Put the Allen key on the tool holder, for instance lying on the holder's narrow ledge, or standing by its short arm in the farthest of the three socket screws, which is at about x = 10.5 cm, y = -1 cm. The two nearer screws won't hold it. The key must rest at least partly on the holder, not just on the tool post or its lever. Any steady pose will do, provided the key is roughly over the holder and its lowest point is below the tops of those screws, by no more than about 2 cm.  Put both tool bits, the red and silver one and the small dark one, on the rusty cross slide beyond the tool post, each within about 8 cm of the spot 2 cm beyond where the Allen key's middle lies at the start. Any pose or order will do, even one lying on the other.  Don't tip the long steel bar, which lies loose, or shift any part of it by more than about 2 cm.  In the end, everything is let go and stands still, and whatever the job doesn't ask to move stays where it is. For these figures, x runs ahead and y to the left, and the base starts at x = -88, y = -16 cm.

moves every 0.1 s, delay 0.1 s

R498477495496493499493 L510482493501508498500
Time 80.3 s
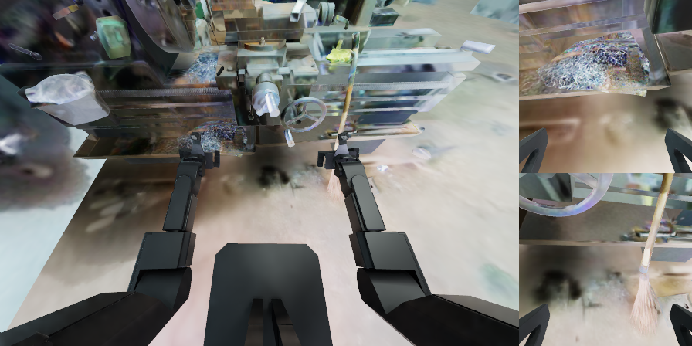C560 R580631348510554584599485498099e585607231 L444629349492553584599513501100e438607231

R499454489493487497493 L520463487502516496500
R505428491498486495487 L517448482504518498500
R503426492498485496491 L517448481504518499500
R500427494498485497487 L521449482505518498500
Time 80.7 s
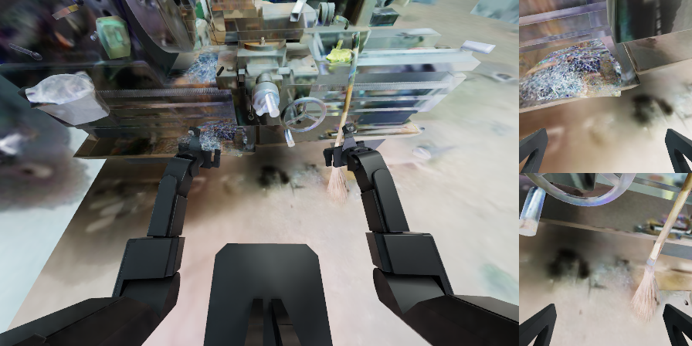C560 R577618342496567574597485519086e595603232 L452616344514553584597507479100e431605228

R503427494499486496491 L522451481504518497500
R503430492498486496487 L520453481503518498500
R502433491497486495491 L520452482504518498500
R502432492497486495487 L520450484504518498500
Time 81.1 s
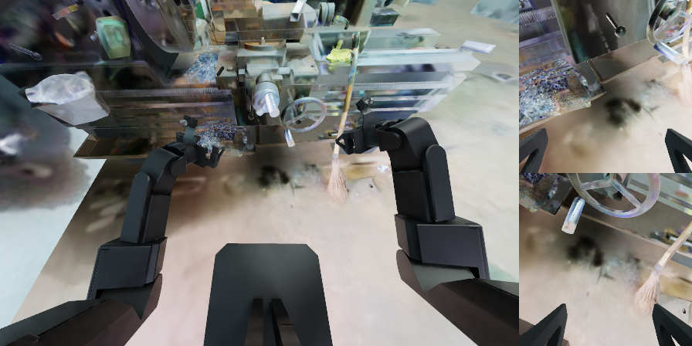C560 R575594337481575563590487542068e608594240 L462600335540550577588502452100e422602228

R501434492497486496492e553446531 L521446487505519498500
R501435492497486496487e571418527 L522444488506519497500
R506441487495484491491 L521448486505518498500
R503441488495485493487 L522450485505519498500
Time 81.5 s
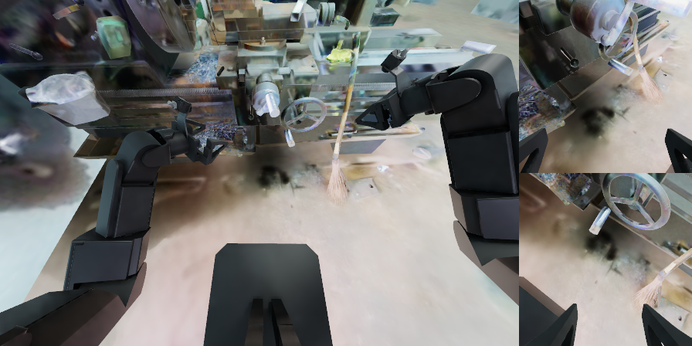C560 R575569332469581550578491562050e628571252 L472581327563545563571498430100e414597234

R498443488495485495492e535408516 L523449485505519497500
R501444488494486494479e527407510 L522450485505518498500
R507444491494488493483 L523451484504519498500
R505445493494488495492 L523452483504519498500
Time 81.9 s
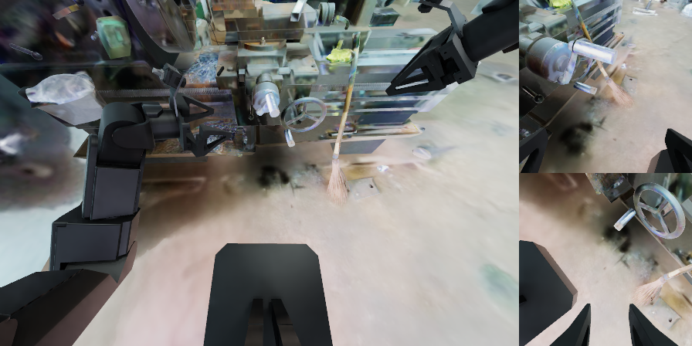C560 R572548326463586535562495579031e642538258 L480565321579539547552497415100e409591244

R505446493493488496500 L522452484505518498500
R509467500496496497500e500445495 L514471491503511499500e489478524
R511490507500503498500 L504489499503503501500e490486510
R506506503 L497501500
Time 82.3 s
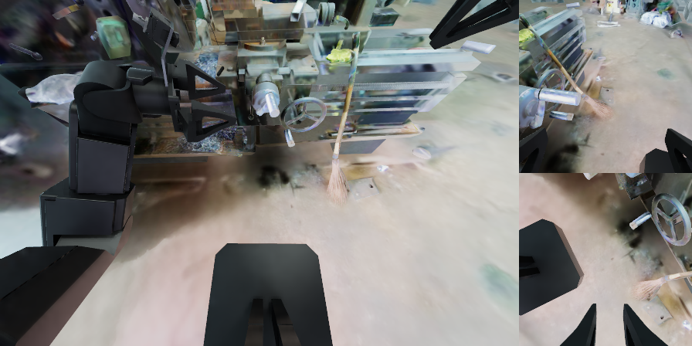C560 R571527321462590520545499589022e643509259 L489548315590532528530499405100e406583258

R503503502
R503502502
R503502502
R503502502
R503502502
R503501502
R503502502
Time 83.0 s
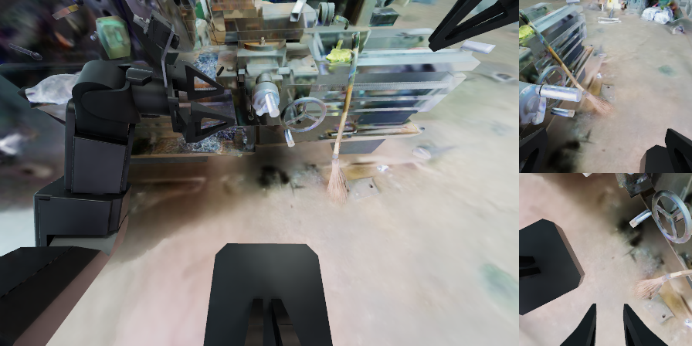C560 R572528322462591519546500589022e643508259 L488549315590534528530500405100e405582257

R502502502
R502502501
R502502501
R502501501
R502501501
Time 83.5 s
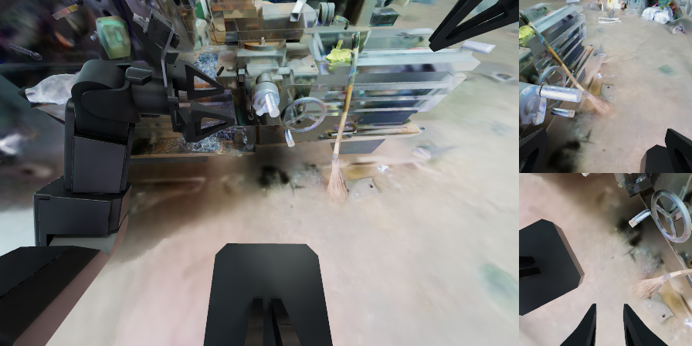C560 R572528322463591520546500589022e643509259 L488548315590534528530500405100e405582258

R501501501
R501501501
R501501501
R501501501
R501501501
R501494501e500494499 L500493500e500494500
R501487501e500486499 L500486500e500487500
R501479501e501481499 L500481499e501481498
R500476500e501480500 L501482499e503479493
R499473498e501473500 L501476500497499499500e504473493
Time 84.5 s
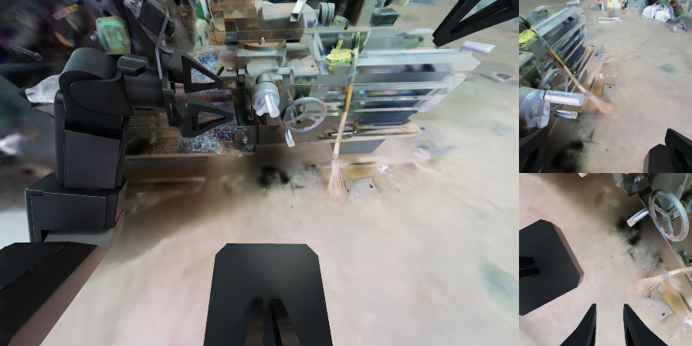C560 R573527323463591520547500588022e643507259 L488545315589535529530503405100e404580260

R499461498e501463500 L500468500e503467494
R498456499e501460500 L501465498e504463493
R499458500e501460500 L501462499e504460493
R499459500e501460501 L500463500e505458491
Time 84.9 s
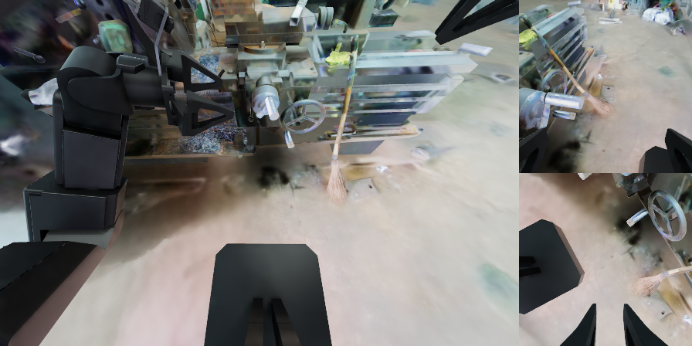C561 R569526325463591520547500588022e639505261 L484544316589535529531500405100e400579261

R498458499e502461502 L500463500e507458488
R498458499e502461502 L500463499e508457486
R498458500e503460503 L501463499e509455483
R498465500e503466504 L501470499e510461481
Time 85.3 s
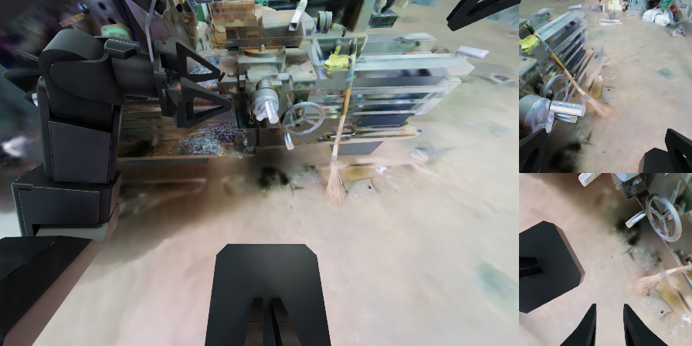C560 R569523326463591520548500588022e637503261 L484541319589535529531500405100e398577266

R498465500e504466504 L500470499e512461479
R497470499e504470504 L500474500e513465478
R497466499e504467505 L500470500e513462478
R497469499e504470505 L500474500e513465477
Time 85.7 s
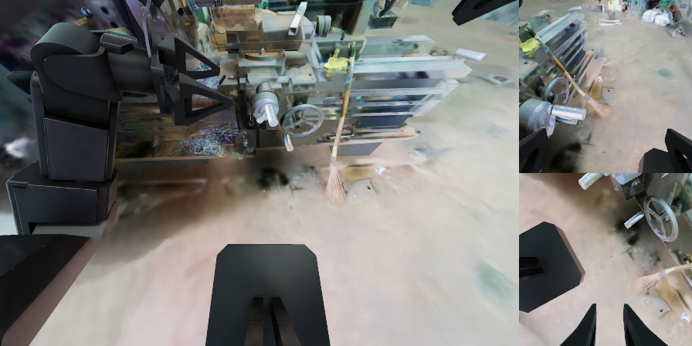C560 R571520326463591520547500588022e640500261 L485539317589535530532500405100e399574264

R496472499e504473505 L500477500e513468477
R496469499e504469505 L500474500e513464477
R496472498e504472505 L500476501e513466478
R497468499e504468505 L500473500e513463477
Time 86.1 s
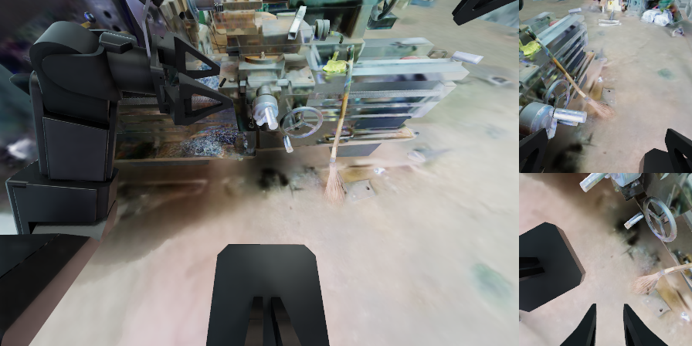C560 R569520323463591520549500587022e637500257 L484538316589535528530501405100e397574265

R496471499e504470505 L500476500e513466477
R497467499e504467505 L500472500e513462477
R497469499e504470505 L500475500e513465477
R496472499e504473505 L500478500e513468477
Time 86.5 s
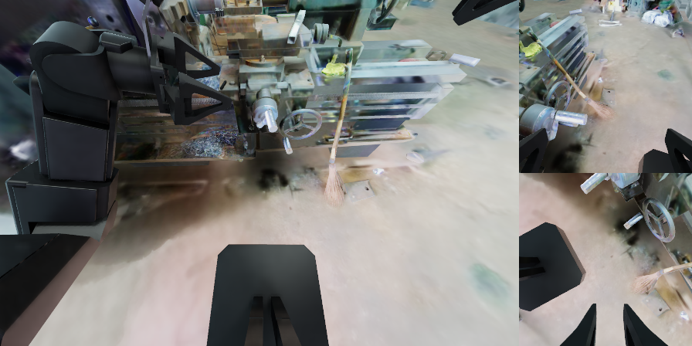C560 R572521322463591520548500588022e640500257 L486539315589535529531500405100e399575263

R496469499e504469505 L500474500e513464477
R496472498e504472505 L500476501e513467477
R497468499e504468505 L500473500e513463477
R496471499e504470505 L500475500e513466477
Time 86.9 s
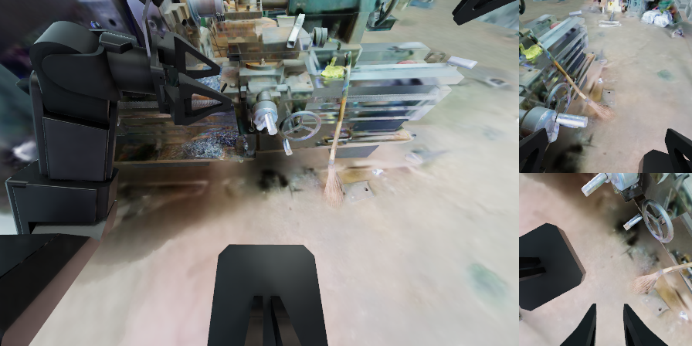C560 R571519319463591520548500588022e639499254 L486537312589535529530501405100e399573260

R497468499e504468505 L500473500e513463477
R496470499e504471505 L500476500e513466477
R496473499e504474505 L500479500e513469477
R496477499e504477505 L500482500e513472477
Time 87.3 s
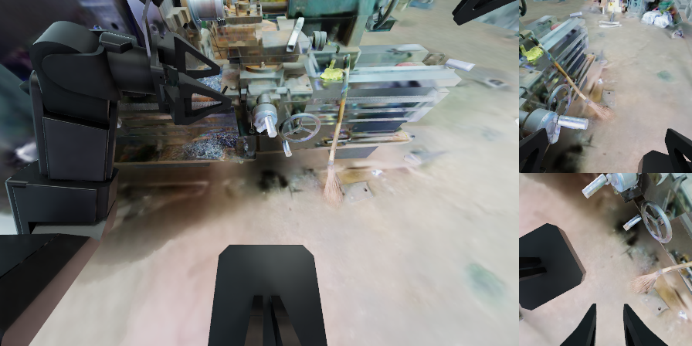C560 R569521325463591520548500588022e637501259 L483539317589535529531501405100e397575265

R496480498e504479505 L500483501e513474478
R497480498e503479504 L500486501e512477478
R496479498e503479504 L499486501e511478479
R495480497e502479503 L500485501498499498500e511479481
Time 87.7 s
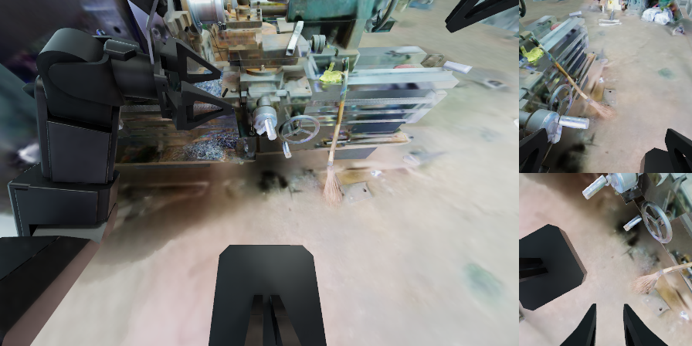C560 R570523326463591519548501588022e638503261 L484541317589536529530503405100e397575265

R495480496e502479503 L501484501498500497500e511480484
R495480496e502480502 L502484500498500498500e511481486
R496480496e502480501 L501485502497499498500e510482488
R496480496e501480501 L500485502497499498500e508483489
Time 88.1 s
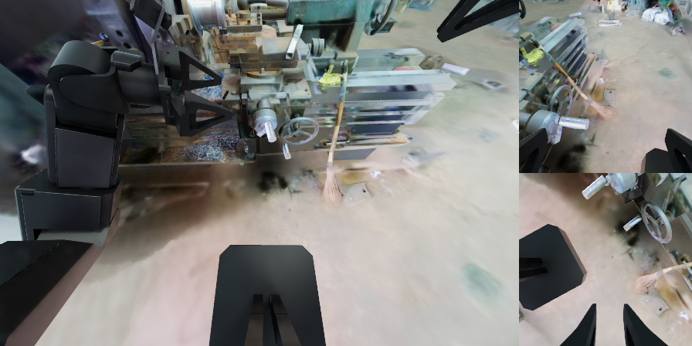C561 R570526323463591519548501588022e639505258 L485543313589536529530504405100e399577260

R496480496e501480500 L500486503498499498500e507484491
R496480496e501481500 L500486503498500498500e506484493
R497480496e501481500 L501486502497500497500e506485494
R497480496e500481499 L500486503497499498500e505487496
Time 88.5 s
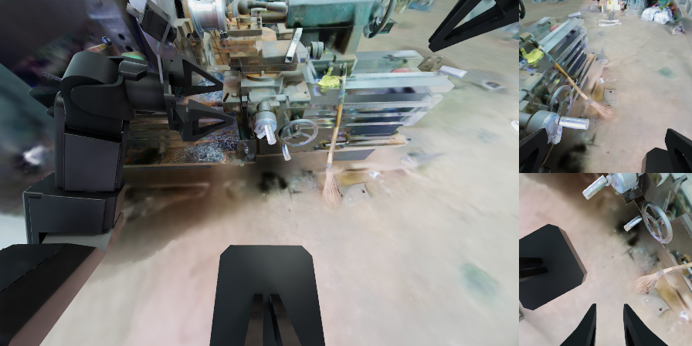C560 R570528324463591519548501588022e639507259 L484545314589536528529504404100e399578260

R497481496e500482499 L500488502497499498500e504489497
R498486498 L501492501e505493495
R498494497e501494500 L500495501e504494495
R497492498 L501497500e504496494
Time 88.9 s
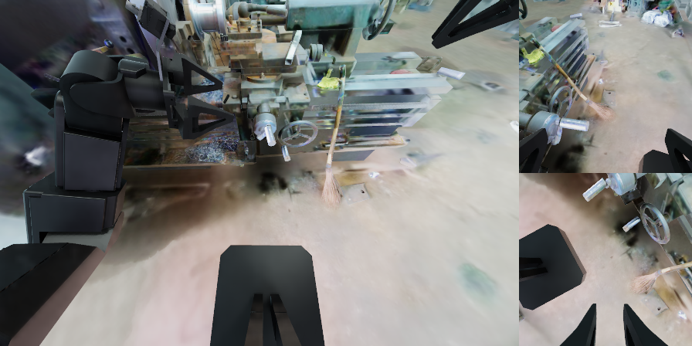C560 R570527324463591520548500588022e639507259 L484545315589535529530502405100e399579260

R497494497 Le506498494
R497495497 Le506498494
R497495497 Le506498494
R497495497 Le505498494
R497495497 Le505498494
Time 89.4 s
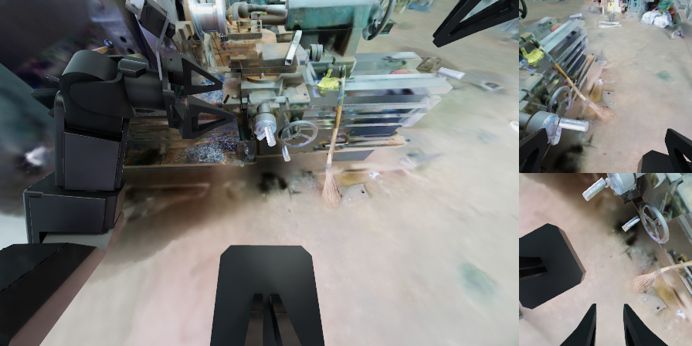C560 R572531326464591520548500588022e640510261 L486549317589535528530501405100e401583262

R498496499 Le505498494
R498498499 Le505497494
R499499499 Le504497494
R499499499 Le504497494
R499499499 Le504497494
R499499499 Le504497494
R499499499 Le504497494
R499499499 Le504497494
R499499499 Le504497494
R499499499 Le504497494
Le504497494
Le503497493
Le503496493
Le503496493
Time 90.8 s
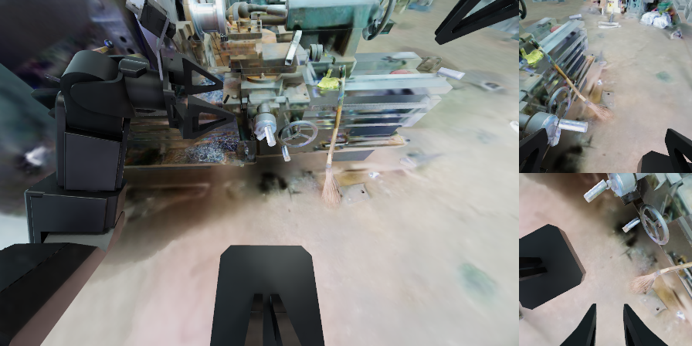C560 R571530326463591520548500588022e640510261 L486549317589535528530501405100e401583262

B505499504
B509497508
B514495512
B518494515
B519493516
B520493516
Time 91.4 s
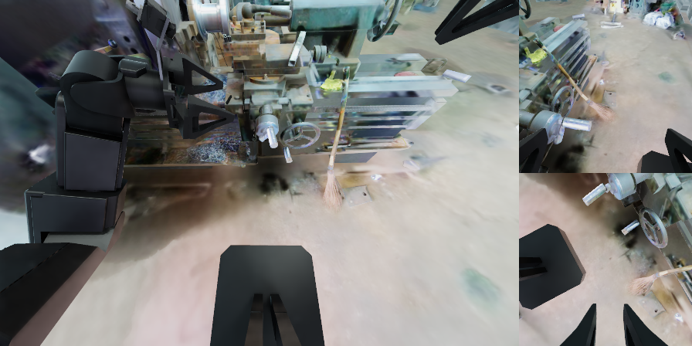C561 R569525323463591520547500588022e639505259 L485544314589535529530501405100e400579258

B520493516
B520493516
B520493516
B519493516
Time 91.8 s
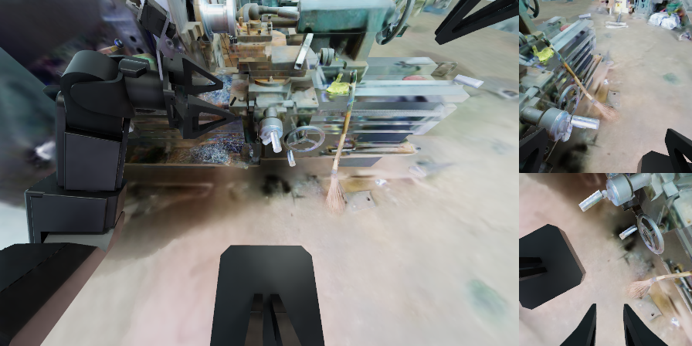C560 R566527326463591520547500588022e636507263 L482546317589535529531501405100e397580261

B519493516
B519493516
B519494516
B520493516
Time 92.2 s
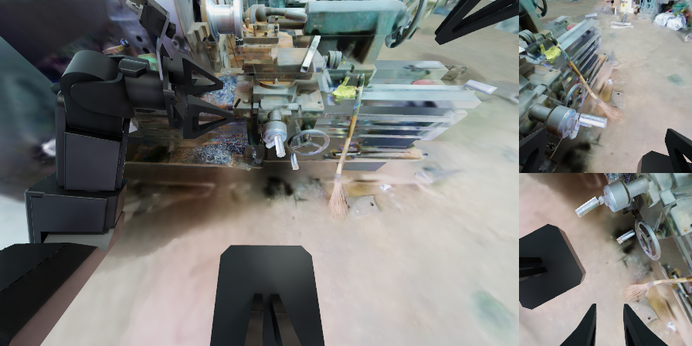C560 R567525328463591520547500588022e637505265 L482544319589535529531501405100e398578263

B520493516
B520493516
B520493516
B520493515
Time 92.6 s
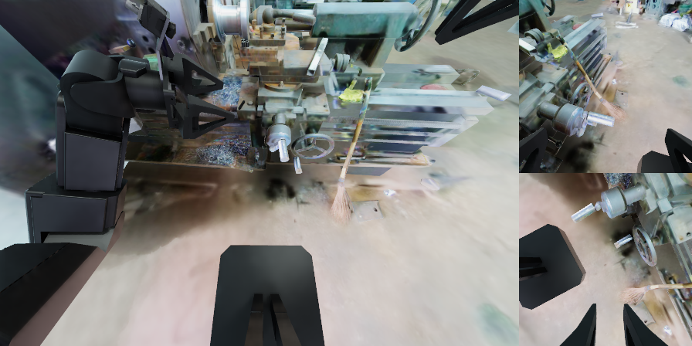C560 R567523325463591520548500588022e637503260 L483542317589535528530501405100e398576262

B519493515
B519493516
B519493516
B519493516
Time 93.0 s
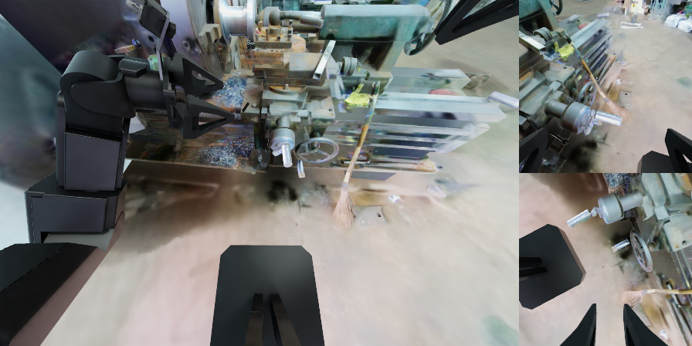C560 R569528326463591520547500588022e638508262 L484548317589535529531501405100e399582261

B520493516
B520493516
B520493516
B520493516
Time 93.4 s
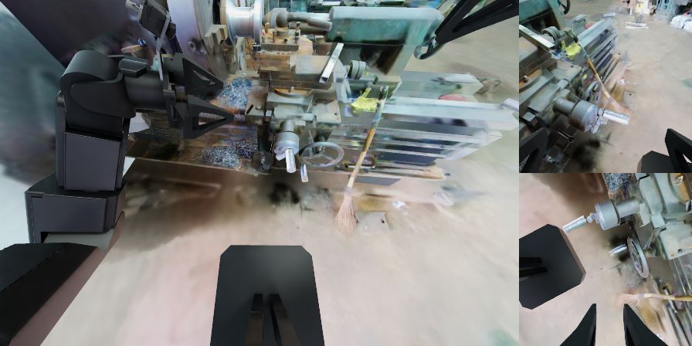C560 R567525326463591520547500588022e637505262 L482545317589535529530501405100e398579262

B519493516
B519493516
B519493516
B519493516
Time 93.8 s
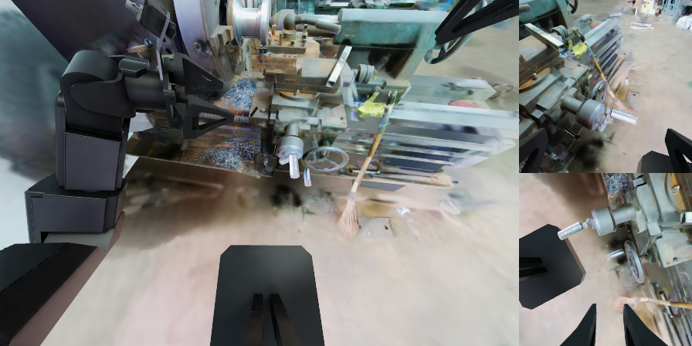C561 R565523324463591520547500588022e635503260 L481542315589535529531501405100e396576259

B519493516
B519493516
B520493516
B520493516
